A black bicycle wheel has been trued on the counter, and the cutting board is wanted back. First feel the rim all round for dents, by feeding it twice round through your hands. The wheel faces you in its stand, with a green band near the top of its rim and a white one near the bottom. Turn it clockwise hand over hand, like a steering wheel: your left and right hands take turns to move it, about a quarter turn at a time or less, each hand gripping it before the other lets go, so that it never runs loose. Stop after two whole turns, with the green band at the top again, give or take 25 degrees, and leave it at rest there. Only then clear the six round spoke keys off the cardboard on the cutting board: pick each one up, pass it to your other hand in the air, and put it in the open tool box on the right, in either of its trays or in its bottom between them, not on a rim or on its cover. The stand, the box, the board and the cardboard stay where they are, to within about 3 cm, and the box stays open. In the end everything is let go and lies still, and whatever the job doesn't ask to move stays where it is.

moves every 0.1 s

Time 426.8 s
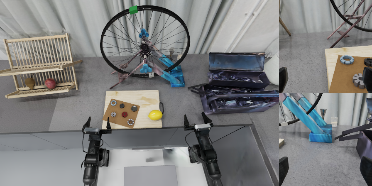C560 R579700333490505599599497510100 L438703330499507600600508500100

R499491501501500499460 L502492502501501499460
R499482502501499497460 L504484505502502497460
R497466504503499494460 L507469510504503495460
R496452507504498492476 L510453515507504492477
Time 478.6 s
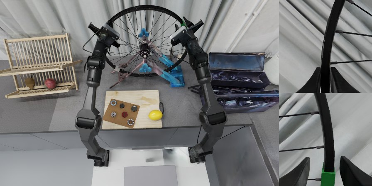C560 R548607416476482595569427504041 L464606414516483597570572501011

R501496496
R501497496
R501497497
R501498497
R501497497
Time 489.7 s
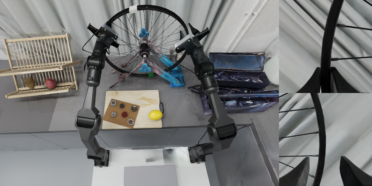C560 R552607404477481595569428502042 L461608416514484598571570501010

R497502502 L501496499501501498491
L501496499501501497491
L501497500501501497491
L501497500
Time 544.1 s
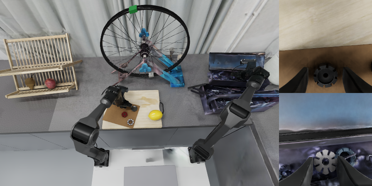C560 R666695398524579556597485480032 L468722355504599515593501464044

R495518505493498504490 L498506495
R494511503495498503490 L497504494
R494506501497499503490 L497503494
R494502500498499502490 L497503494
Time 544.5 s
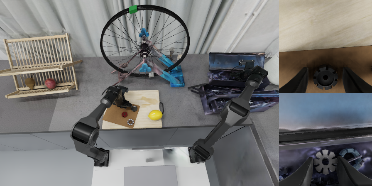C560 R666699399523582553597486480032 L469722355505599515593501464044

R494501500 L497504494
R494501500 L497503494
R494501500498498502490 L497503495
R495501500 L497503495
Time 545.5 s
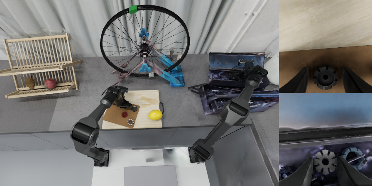C560 R665699399521583552597487482032 L469722355505599516593501464044

R500500500500500500533 L499502498499500500460
R500500500500500500533 L499502498499500500460
R499500500500499500527 L501501498499500500470
R493503503500498501508 L501501498499500500470
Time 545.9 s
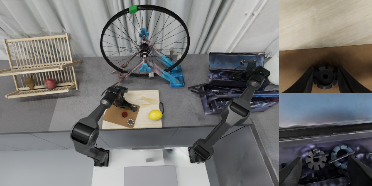C560 R668698397524582552597485479063 L468722355504599516593502464031

R489503505 L501501498499500500470
R489504505 L501501498
R490504504 L501501499
R489494502502498501500
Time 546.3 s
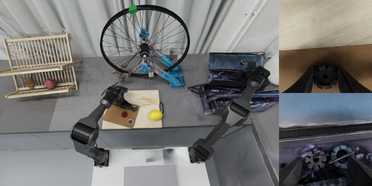C560 R668698397524582552597484479063 L468722355504599516593502464031

R488485500504498500500
R485469496507498499500 L501496498501500499490
R484455494511499498500 L500490498503500498490
R467446491516502505500 L501483497506500496490
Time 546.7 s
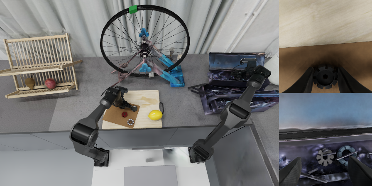C560 R661690396522579558597487482064 L467722353504599515593502464031

R460444485519506510500 L502475498509500495490
R452446481521510516500 L510461501515501488490
R446448481523513521500 L517449503519502483490
R442452481523513525500 L532441500521504473490
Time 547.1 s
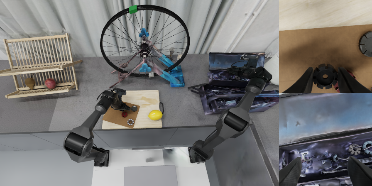C560 R641671389512569571596509474064 L469714347513597520593495464031

R440454482523512527500 L542437498521505466490
R439461480522511530500 L551434495521507462490
R438466478521511532500 L556430494521508460490
R438476474519510536500 L557427494521508459490
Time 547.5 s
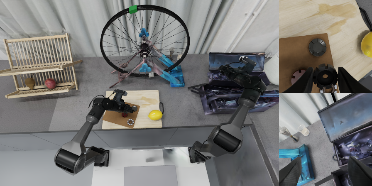C560 R615657379499554584585545472064 L485700340549582529582467454031

R439482472517510539500 L557425494520507459490
R441491470515508541500 L556423493518506459490
R442498468513507543500 L555422492516506460490
R444504467511505544500 L549426494513505463490
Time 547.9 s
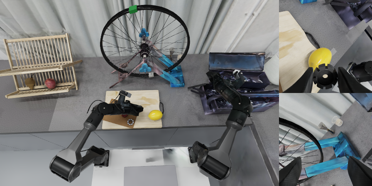C560 R590653363484537591557579478064 L504683334579554528558446439031

R445508467509503545500 L543430496510503467490
R445510467507498546500 L532440499508500473490
R446511468505494547500 L525449502506499478490
R446511469500487547500 L514461508504497485490
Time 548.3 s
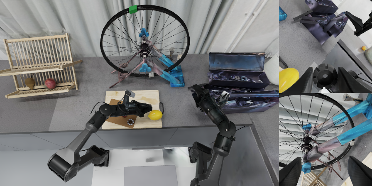C560 R566655345464516592518598490064 L515671329591533525541438433031

R446510471495482547500 L507470511503496489490
R449510475487476545500 L503475513503495492490
R450511478481472543500 L503476512503495493490
R453511489475471535500 L502476512503495493490
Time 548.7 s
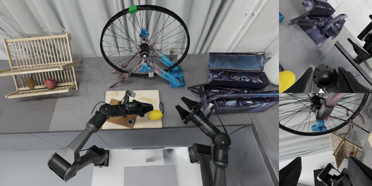C560 R545657329434502575480596480064 L516669330592531525540437433031

R450512495470469529500 L502476512503495493490
R453513510469473518500 L502480510503496494490
R454516522470477510500 L501486506502498496490
R460514528476483504500 L500492503
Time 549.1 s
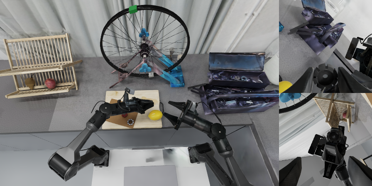C560 R528660324412506548477583448064 L517664333592525530539436433031

R465511528481487501500 L500497501
R468511527484490500500
R469511526485491499500
R471511524487492499500
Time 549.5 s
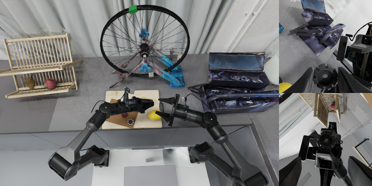C560 R518661327407512535486576437064 L517664333592525530539437433031

R472511523488492499500
R481511520490495499500
R488510516492497500500
R493508513494499501500
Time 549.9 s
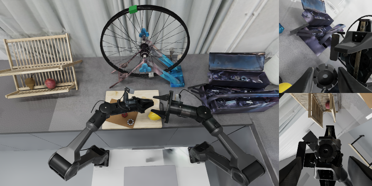C560 R514662330406516531490573433064 L516664333592525530539437433031

R494508512494499501500
R495508512494499501500
R495508513494499500500
R496507510496499500500
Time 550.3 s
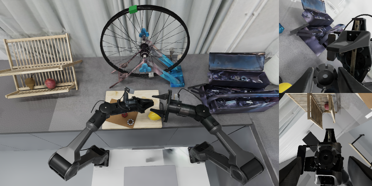C560 R513664332406517530490571430064 L516664333592525530539437433031

R498503505
hold
hold
hold
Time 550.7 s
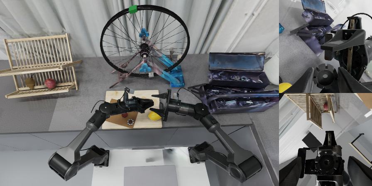C560 R512665333406517529490570429064 L516664333592525530539437433031

hold
hold
hold
R500501500500500500460
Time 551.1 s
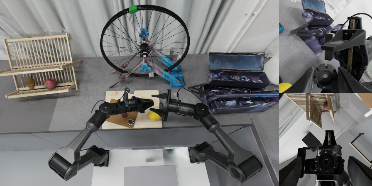C560 R512665333406517529491570429057 L516664333592525530539437433031

R500501500500500500460
R500500500500500500460
R500501500499501500469
R500501500499501500470
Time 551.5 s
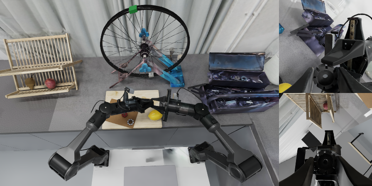C560 R512665333406517529491570429031 L516664333592525530539437433031

R500500501499501500470
hold
hold
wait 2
L501500499500500500523
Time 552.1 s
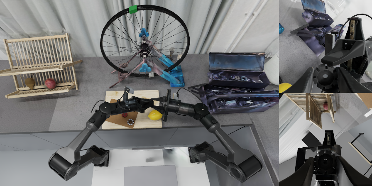C560 R512665333406517529490570429031 L516664333592525530539437433033

L501500499500500500523
L500500499500500500518
hold
hold
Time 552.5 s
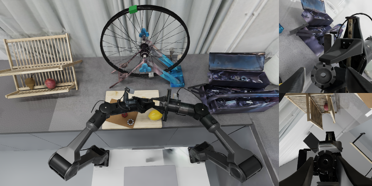C560 R512665333406517530489568428031 L517664333592525530539437433052

hold
hold
L496500499
L493499498
R505499497 L489498497
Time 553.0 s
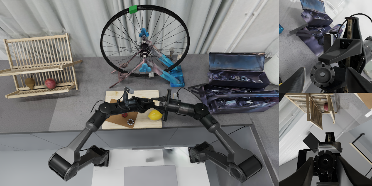C560 R512665334406517530490569428031 L516663333592524530538437433052

R509499496 L486498495
R517497494 L478504495500499504500
R523497492501500500490 L471510495499498508500
R534498498506506496490 L467528500497495517500
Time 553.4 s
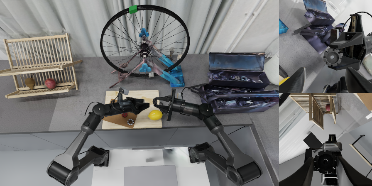C560 R518663333407517532489572432031 L508663331591528531542439433052

R542499505512511492490 L465543505495493524500
R552498517518519485490 L462556510493491531500
R558498526523524480490 L459562514492490535500
R565496534524527473490 L458562516492490536500
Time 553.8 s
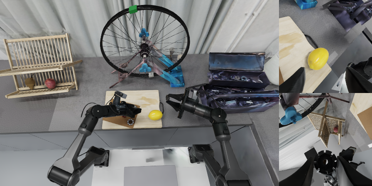C560 R536661339419522555491587452031 L496681331574559533565453440052

R571493538524528469490 L457560519492491537500
R577492541519526466490 L459558520492492537500
R582492544516525464490 L460557519493493538500
R584491544511521463490 L463550518496494535500
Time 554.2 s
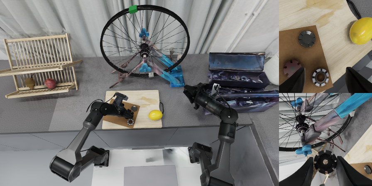C560 R560656351448531579519595476031 L482700334542587526582476448052

R587494547506519463490 L466543518498495532500
R589495548502515463490 L472532516500497526500
R591495547500512463490 L477525514501498521500
R592499546499509462490 L484515512502499514500
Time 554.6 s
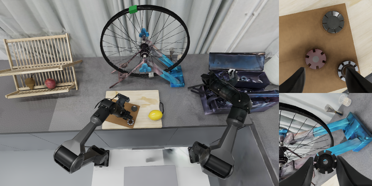C560 R587654367473545585554580474031 L475710335519596522586495450052

R593503544497507462490 L489508510503499509500
R592510541494503461490 L491503509503499506500
R591515538492502461490 L492502508504499504500
R589524534489499461490 L492502509504499504500
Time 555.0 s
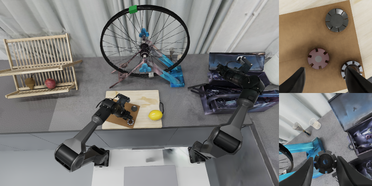C560 R614660381493560580582549471031 L474711336516596522587497450052

R587529531487497462490 L492502509504499504500
R582532526486495463490 L493502508503499504500
R577533522486493465490 L496502505502500502500
R567528518488493469490 L498502503
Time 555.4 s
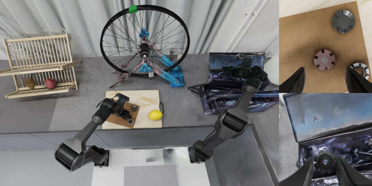C560 R637677392506575566596512477031 L473711337513596524587501451052

R560521514490494472490
R548509510494496476490
R539499506497497479490
R527487502501500484490
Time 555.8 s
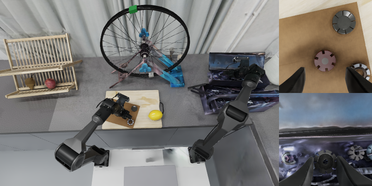C560 R648690396513581557599493487031 L472712338513596525587501451052

R518478500504502488490
R513473499506503490490
R511472499507503491490
R511473498507503492490
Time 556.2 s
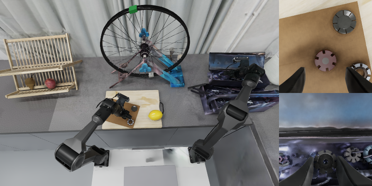C560 R650690397515581556599491488031 L472712338513596524587501450052

R511473498507503492490
R510475498506503492490
R507479499505503494490
R504488500504502497490
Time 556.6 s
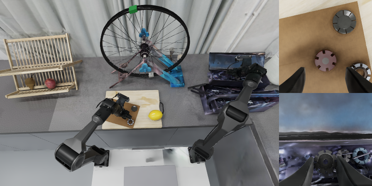C560 R652684396521578560598485486031 L472712338513596524587501450052

R502495500
hold
R500502500
R499503500
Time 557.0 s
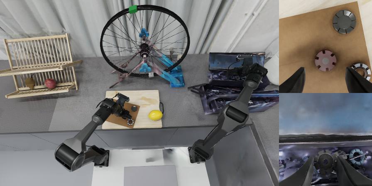C560 R653683396522576561598484484031 L472712338513596524587501450052

R499503500
R499502501
hold
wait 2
R500504502499500499490 L500505501497499502500
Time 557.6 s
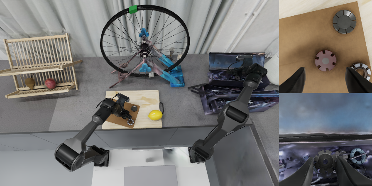C560 R653683396522577561598485484031 L472712338513596524587501450052

R501508502 L501511501494499504500
R501516504498501499490 L501517502491499506500
R502524506496502499490 L502519502490499506500
R502527507493501500490 L501517501493499504500
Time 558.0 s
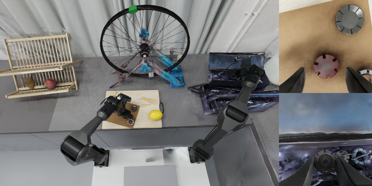C560 R653687397523577559597484483031 L473719339507599515587501450052

R503529507492501501490 L501514500496500503500
R503528505491500502490 L501510500
R502523503491499502490 L501510500
R500519502492499502490 L500507498
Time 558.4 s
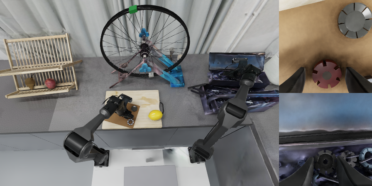C560 R654696400521582554597486483031 L473722339506599513587501450052

R499517501492499501490 L499503497
R499511500494499501490 L499502497
R498510498495499500490 L499502497
R497510496495499500490 L499502497
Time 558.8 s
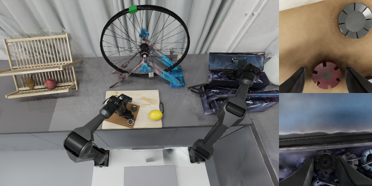C560 R655697401521582552597486483031 L473722339506599513587501450052

R497510496495499500490 L499502497
R498510496495499500490 L499502497
R497510496495499501490 L499502497
R497509497496499501490 L499502497
R497509497496499501490 L499502497
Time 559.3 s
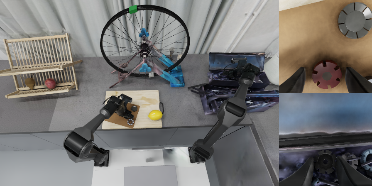C560 R655697401522583552597485483031 L473722339506599513587501450052

R497508497496499501490 L499502497
R498508497497499501490 L499502497
R498507497497499502490 L499502497
R498507497497499502490 L499502497
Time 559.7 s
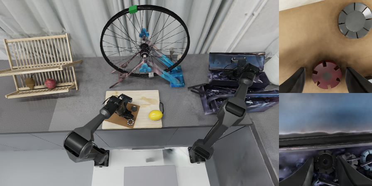C560 R655697401522583552597484483031 L473722339506599513587501450052

R498507497498499502490 L499502497
R498506498498500501540 L499502497499499500460
R498506498498499501540 L499502497499499500460
R498506498498499501532 L500502496499499500463
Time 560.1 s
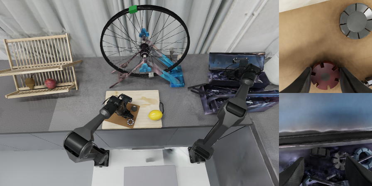C560 R658696399525582551597483481062 L473722340506599514587502450036

R493507501498498502513 L500502496499499500465
R487508503498497503500 L500502496499499500465
R487508504498497503500 L500502496498499500465
R487508504498497503500 L500502496
R485500501499497502500 L500502496
R484492499501497502500 L500502496
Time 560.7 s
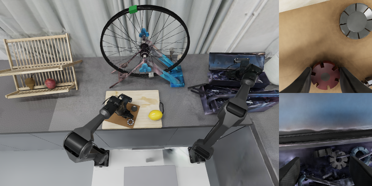C560 R659696399525582551597482481068 L473722340506599514587502450036

R481479495504497501500 L500496496500499499490
R479465493507497500500 L499491495502499497490
R468451490514500504500 L500481494506499495490
R455436491521503509500 L501472494508499492490
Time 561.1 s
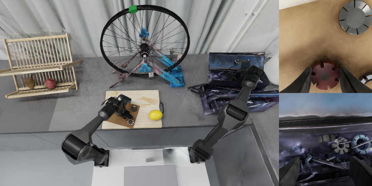C560 R654692392523583551597486480069 L472720339508598517587502450036

R439426491528507516500 L510459495511499484490
R428423493532510523500 L518450494512500477490
R432426489533513526500 L532444493512502468490
R437429485533515528500 L544440492511504462490
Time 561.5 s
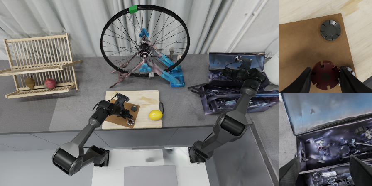C560 R631673385508573568594518470069 L479706337531591529586487450036

R436437482531515531500 L553436492510506457490
R435443480530514534500 L557431492510507455490
R434453476528513536500 L558427492510508455490
R434461473526512538500 L559424492510507455490
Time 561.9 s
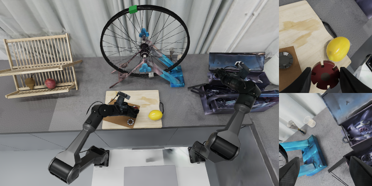C560 R607661373494557582575557467069 L497689334569565532568457441036

R436471470523510540500 L554426493507506459490
R438478469521508542500 L550428493505506462490
R439484468519505542500 L540439494503505469490
R440487468517503543500 L532448495502504475490
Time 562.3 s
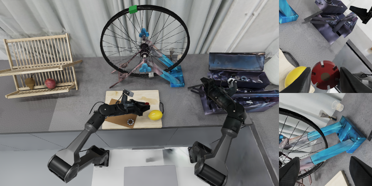C560 R582659357477538590543586474069 L512673333588537531548442434036

R441489467514498544500 L520461497501502482490
R442490467511494546500 L511471498501502488490
R443490467506488547500 L506476498500502491490
R443490468501483547500 L505479497500502493490
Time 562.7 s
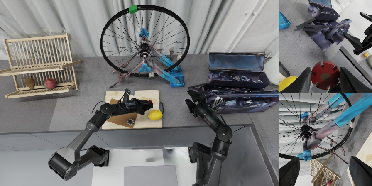C560 R558661340454517587505598483069 L515669333590531531543439434036

R448491472493479545500 L505479496500502493490
R451491476487475543500 L504478496500502493490
R454492487480475535500 L504482496500502494490
R454493495476474529500 L503489496500502496490
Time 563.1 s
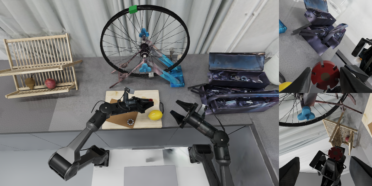C560 R538662326424507564478591465069 L516665334591526531541437433036

R456496508475477520500 L501495497
R458497518476481513500 L501498498
R464495523482486508500
R468493524486490505500
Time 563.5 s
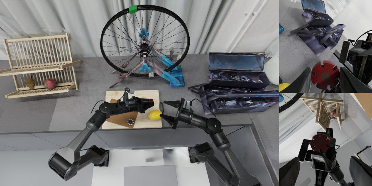C560 R524665326410513541484578440069 L517664333592525530539437433036

R471493524489492504500
R471493523490493504500
R473494521491494504500
R474493520492495504500
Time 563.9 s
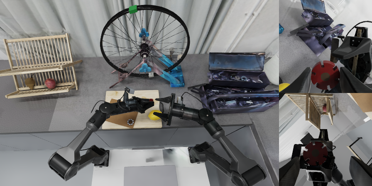C560 R516667329407519531492573432069 L517664333592525530539437433036

R483492517494498504500
R490489514496500505500
R494489512497501505500
R495490511497502505500
